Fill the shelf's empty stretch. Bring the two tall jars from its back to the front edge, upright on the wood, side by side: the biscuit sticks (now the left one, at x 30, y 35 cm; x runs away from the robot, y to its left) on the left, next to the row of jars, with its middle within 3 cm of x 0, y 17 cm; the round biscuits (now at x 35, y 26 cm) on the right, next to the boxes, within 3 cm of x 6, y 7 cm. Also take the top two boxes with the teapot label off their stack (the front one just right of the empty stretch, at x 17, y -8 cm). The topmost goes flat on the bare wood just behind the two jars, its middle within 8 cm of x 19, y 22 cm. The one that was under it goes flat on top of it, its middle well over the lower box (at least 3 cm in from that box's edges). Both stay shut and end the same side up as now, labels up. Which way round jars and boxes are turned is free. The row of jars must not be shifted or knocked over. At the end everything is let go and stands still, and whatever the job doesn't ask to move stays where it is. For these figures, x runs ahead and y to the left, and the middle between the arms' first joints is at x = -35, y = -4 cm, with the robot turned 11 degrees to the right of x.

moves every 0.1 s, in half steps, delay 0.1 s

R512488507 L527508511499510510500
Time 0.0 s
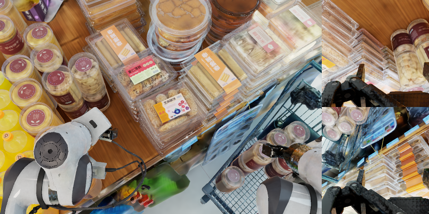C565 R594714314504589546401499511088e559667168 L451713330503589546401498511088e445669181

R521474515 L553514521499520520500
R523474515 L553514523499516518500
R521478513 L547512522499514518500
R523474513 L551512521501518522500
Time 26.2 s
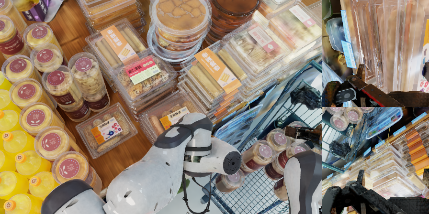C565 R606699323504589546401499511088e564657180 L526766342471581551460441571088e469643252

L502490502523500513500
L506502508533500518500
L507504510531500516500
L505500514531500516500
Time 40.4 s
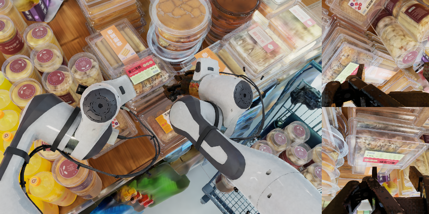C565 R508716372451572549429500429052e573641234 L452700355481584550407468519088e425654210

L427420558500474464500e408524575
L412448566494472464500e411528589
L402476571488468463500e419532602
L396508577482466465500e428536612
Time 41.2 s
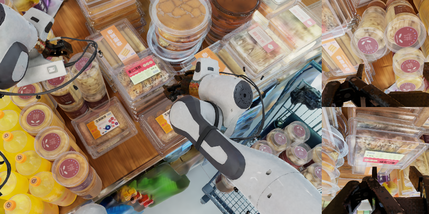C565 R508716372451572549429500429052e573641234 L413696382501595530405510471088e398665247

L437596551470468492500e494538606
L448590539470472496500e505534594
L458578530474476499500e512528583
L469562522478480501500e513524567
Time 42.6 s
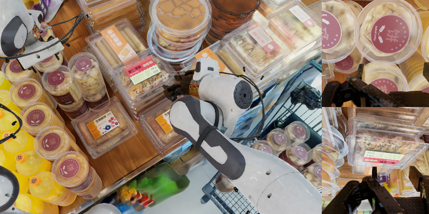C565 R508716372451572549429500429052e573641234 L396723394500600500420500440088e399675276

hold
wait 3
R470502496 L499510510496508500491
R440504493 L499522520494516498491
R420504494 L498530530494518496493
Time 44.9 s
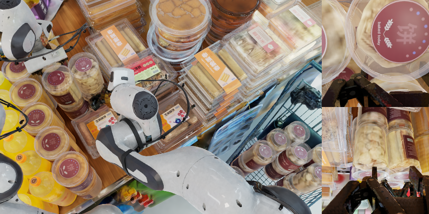C565 R444720366448571548432500427052e547647250 L397741397504600493414500449079e397683283

R434512507
R438514507
R441518515
R445524523
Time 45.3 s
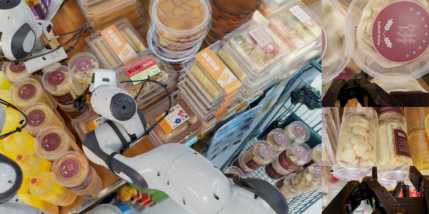C565 R430723366448571548432500427052e539652255 L397741397504600493414500449079e397683283

R438530529
R459520518
R467524518
R471536523
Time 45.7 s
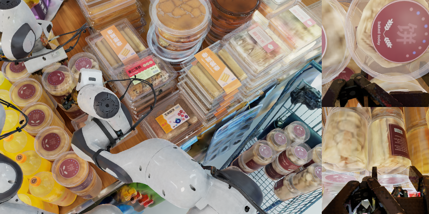C565 R420728370449571548432500427052e530659260 L397741397504600493414500449079e397683283

R471538523
R475544521
R483544517
R485534517 L504500496
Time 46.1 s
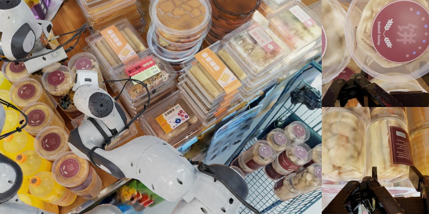C565 R415738375449571548431500427052e525665264 L397741397504600493414500449079e397683282

R485512517 L506500492
R489486511 L509500490
R489490511 L509498488
R489498513 L509498488
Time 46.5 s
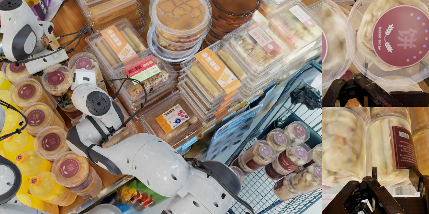C565 R412739377449571548431500427052e523669267 L398741396503600494414500449079e396682281

R489500515 L511498487
R495480514 L511482487
R497460514 L513464485494500498500
R497434514 L513440485494500498500
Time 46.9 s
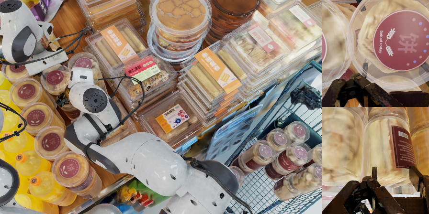C565 R411737377449572547432500427053e523669267 L397739396503600495414500449079e397681280

R499418512 L515426485494500498500
R499404510 L515414483494500496500
R497396510 L513406481494500496500
R498388508 L513398481494500496500
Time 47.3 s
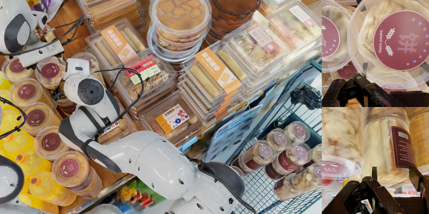C565 R410721377449572547432500427053e525666265 L397723395503600495414500448079e401677282

R498390508 L513398481494502496500
R497432512 L515440485494502496500
R497472514 L515480487494500496500
R497498516 L515504489494500496500
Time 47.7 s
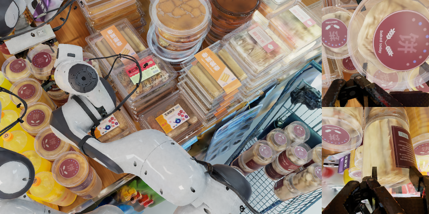C565 R410708376449573546432500427053e527663263 L397710395502600495414499449079e406674285

R497492514506502504500 L515498487496500496500
R499484512504502504500 L515488485
R499486512 L515492485
R499486512 L515492485494500496500
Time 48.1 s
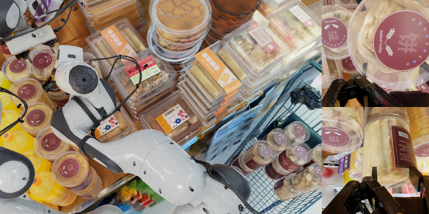C565 R410709376449572547432500427053e527664263 L397711395502600495414499448079e406674285

R499486512 L515492485494500496500
R499486512 L515492485496500496500
R499488512 L515494485
R499488512 L515494485
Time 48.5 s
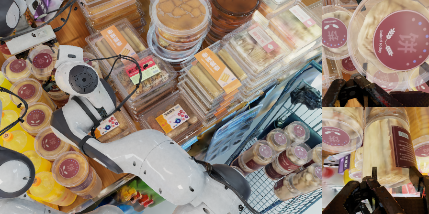C565 R410709376449572547432500427053e527664263 L397711395502600495414499448079e406674286

R499488512 L515494485494500496500
R499486514 L515492487494500496500
R499486514 L515492487494500496500
R499486514 L515492487
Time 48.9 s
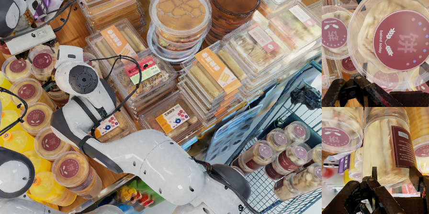C565 R410709376449572547432500427053e527663263 L397711395503600495414499448079e406674285

R497488512 L515494485
R497488512 L515494485
R515474491 L530480464
R530458470 L547466442
R536454462 L551460435
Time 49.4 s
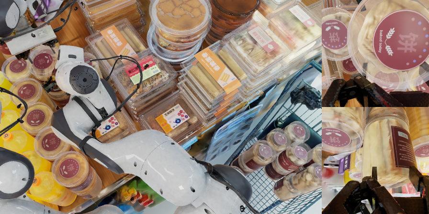C565 R412708375449573547432500427053e528662262 L398710393503600494414500448079e406673284

R536468460 L552476433
R538488462506502502500 L553496437
R544494454506502502500 L560500429
R530486468 L547494442
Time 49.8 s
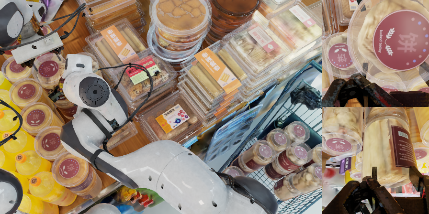C565 R421705362450572547432500427053e538652253 L408707381503600494414500448079e403668272

R530484470 L545492444
R534488468 L549494440
R545488452 L560494425
R530484468 L547492440
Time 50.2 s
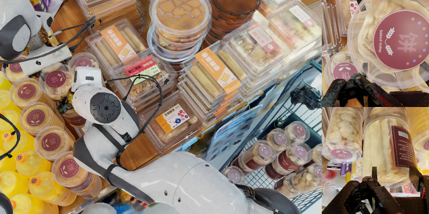C565 R428704354450573547432500427053e545647247 L414706373503600494414499448079e401666263

R528486471 L545494446496502496500
R532488468 L549494442496502496500
R543488450 L560492425496500496500
R530482466 L545492440
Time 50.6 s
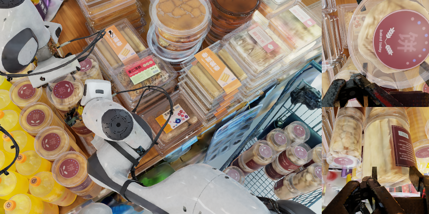C565 R435704345450573547432500427053e555644241 L421706363503600493414499449079e399665255

R526486469 L541494444
R530490466 L547494440
R543488448 L558492423
R530482466 L545490440
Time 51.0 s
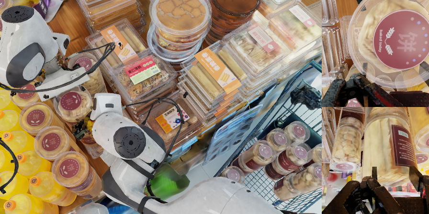C565 R442704335450572547432500427053e564641235 L428707353503600493414499449079e397666247

R526484469 L543492446496500496500
R530488466 L547492442496502496500
R541488448 L558490423
R528484465 L545490440
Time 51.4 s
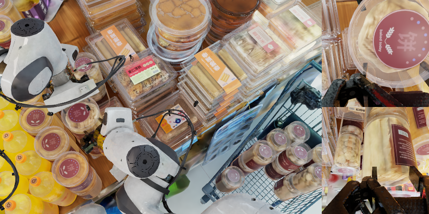C565 R449704325450572547432500427053e573641228 L435706343503600492414499449079e395667241

R524486469 L541494444
R530490466 L547494440
R543490448 L560492423
R528484465 L545492440496500496500
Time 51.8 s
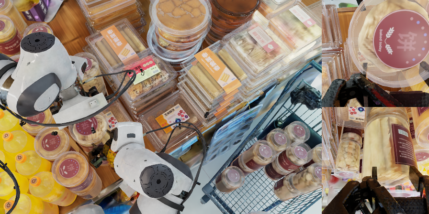C565 R456704315450572547432500427053e582642220 L442707334503600492414499449079e394669235

R517508479 L534516454
R517534481 L534536458
R519534481 L536532458
R508532496504500504500 L526538471
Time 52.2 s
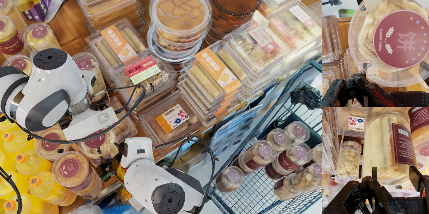C565 R462710308450572547432500427053e588644215 L448712326503599491414498449079e392672231

R495540512 L513546489
R493566514 L511568491
R495542512 L513544489
R495530510 L515534487
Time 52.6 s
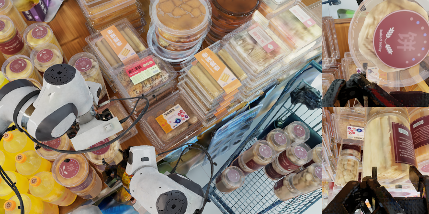C565 R462721307449572547432500427053e584643215 L448724325503600491414498449079e390675228

R495528512 L513532489
R495538512 L513542489
R493528512 L513532489
R495514512 L513518489
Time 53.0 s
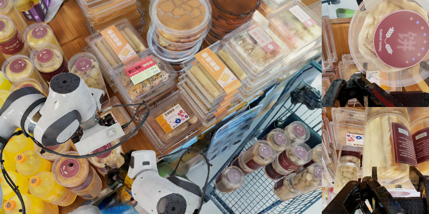C565 R462730307449572547432500427053e578642216 L449733325503600491414498449079e388677227

R495504512 L513508489
R495502512 L513508489
R493502512 L513506489
R495504512 L513510489
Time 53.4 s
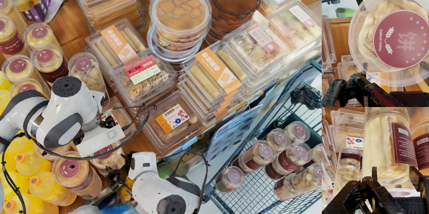C565 R462734307449572547432500427053e575642216 L449737325503600491414498449079e388678227

R495504512 L513508489
R495502512 L513506489
R493502512 L513506489
R495498512 L513502489
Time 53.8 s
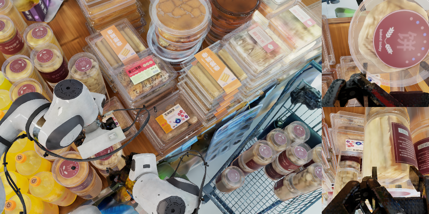C565 R462737307449572548432500427053e572642216 L448740325503600491414498449079e387679227

R497498512 L515502489
R497498510 L517502489
R497498510 L517502489
R497498510 L517502489
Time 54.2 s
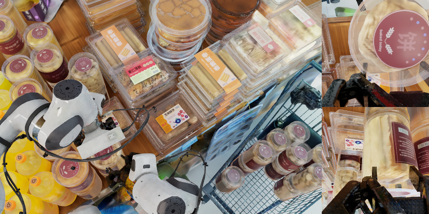C565 R462737307449571548432500427053e571642216 L448740325503600491414498449079e387679227

R497498510 L517502489
R497498510 L517502489
R497498510 L517502489
R497498510 L517502489
R497498510 L517502489
R497498510 L517502489
R497498510 L517502487
R497498510 L517502487
R497498510 L517502487
R506502502 L508500500500500496500
R514506495 L499500512
R521502487 L493492524502500498500
R523496481 L484480531
R517448485 L489436521
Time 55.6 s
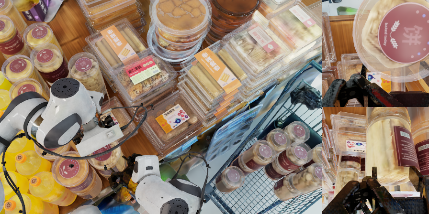C565 R464737305448571548432500427052e574642215 L447739327505600492414500449079e387679228

R513408489 L493400510
R506400506 L493392516500500500500
R501424520 L488414529500498502500
R487472551 L483460551500498500500
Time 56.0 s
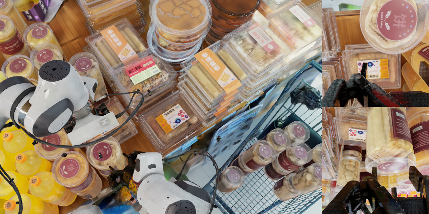C565 R466720305448571549432500427052e587644212 L445723331504600493415500448079e389675231

R479494565500502500500 L479484563500496500500
R474510569 L474502571502496500500
R476506569 L476500571502496500509
R480502569500502500500 L476498569502496502509
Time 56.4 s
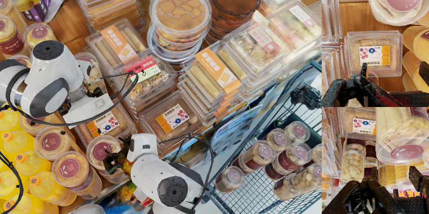C565 R462719319449571549431500428052e579642221 L440720345503600495417500445081e393670240

R476502569 L474500571502496502507
R482502541 L486498545
R484504541 L486498545500498500500
R485502549500502500500 L479498555502496500500
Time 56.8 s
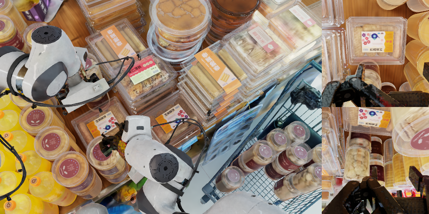C565 R458719329449571549430500428052e572641229 L437721355502600495418499443088e395668247

R478504575 L474500575
R482504547 L488498547
R482502539 L486498545500498500500
R485502549500502500500 L477498555502494502500
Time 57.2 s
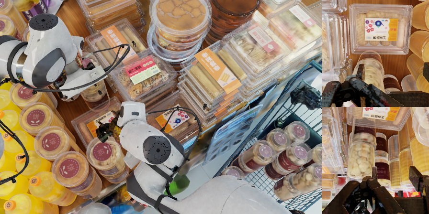C565 R454720340450571550429500429052e564642236 L433721366502600496419500441088e397667255

R478504575 L474500575
R480506547 L490498548
R482500539 L486498545500498500500
R487502549 L475498553502494500500
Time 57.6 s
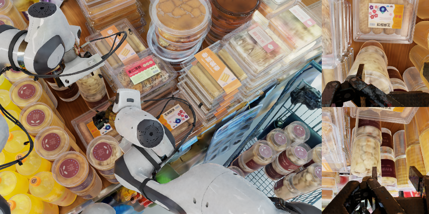C565 R451721351450571551429500430052e556643242 L430722376501600497421499438088e400666264

R480506573500502498500 L474502573
R480506545 L490500548
R484500541 L488498545500498502500
R485500551498502502500 L477498553502496502500
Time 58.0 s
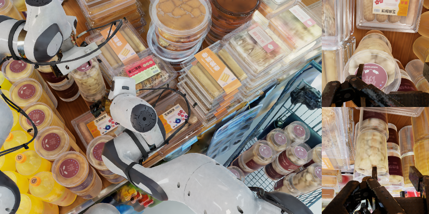C565 R447722362451571551428501431052e548647248 L425722388501600498423500436088e403668273

R478504569 L476502567502494500500
R480506547 L490502548
R486500531 L488498535
R493498528 L486498531500500500500
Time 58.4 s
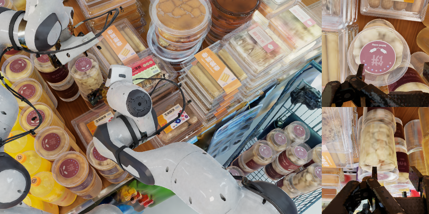C565 R444723373451571552427500431052e542650253 L422723397501600499425500434088e406670280

R490502534 L488500535500498500500
R488504529500502500500 L494502530
R491500520 L493500522
R495500516 L493500518
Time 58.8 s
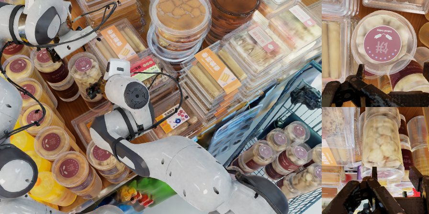C565 R442723378452570552427500432052e540652256 L420723403500600500426500433088e408673286

R497502516 L495500516500498500500
R497500514 L497500516
R495500514 L497500514
R495500514 L495502516
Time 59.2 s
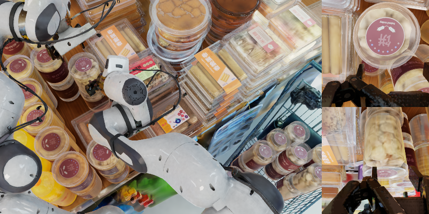C565 R441723382452571552427500432052e538654258 L419723406500600500427500432088e410674289

R497500510 L497502510
R498500502 L500500504
hold
hold
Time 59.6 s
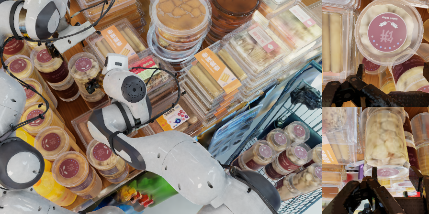C565 R441723383452571552427500432052e537655259 L418723408500600500427500432088e410675290

hold
hold
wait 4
R493520512 L500530506496500498500
R487542521 L497558510494500494500
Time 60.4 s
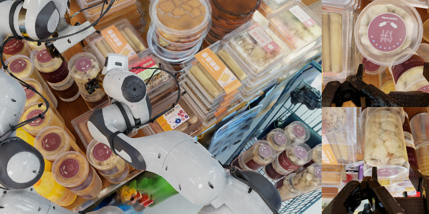C565 R441723383452571552427500432052e537655260 L418724407500600499427500432088e410676291

R483548527 L497568514494500494500
R483542523 L495564510494500494500
R483536515 L498560500494500496500
R489524511 L502542500
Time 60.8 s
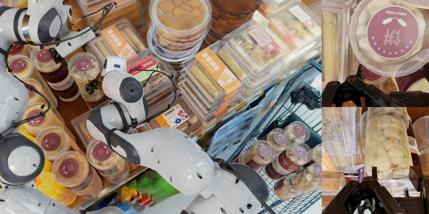C565 R438733387452571551427500432052e533660265 L418738409505600494426499432088e408681294

R487530515 L500518502
R485534515 L498494500
R485528517 L504494494
R485508517 L509504490
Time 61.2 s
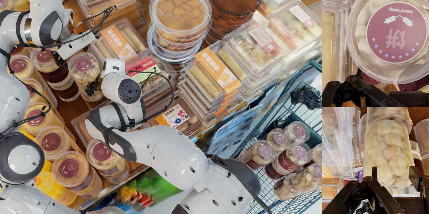C565 R436739389452571552427500432052e531663267 L418740409505600494426500432088e408683294

R487490513 L509504490
R487492513 L507500490
R489500515 L509498490
R487500515 L511500491
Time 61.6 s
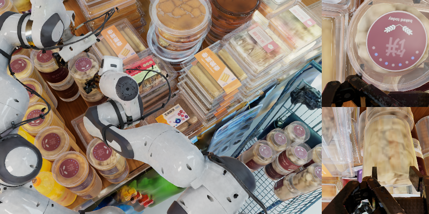C565 R434739391452571551427500432052e529665269 L419741408505600494426500432088e407682293

R493478514 L509482488
R495458514 L509466488
R495432514 L509440488
R495418512 L511430487
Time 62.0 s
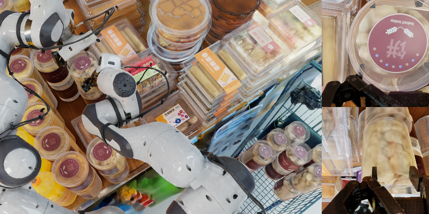C565 R433736391452572550427500431053e529665269 L419737408505600496427501432088e407680292

R497406512 L511418487
R495398512 L511408489
R495388514 L509398488
R497390514 L511398489
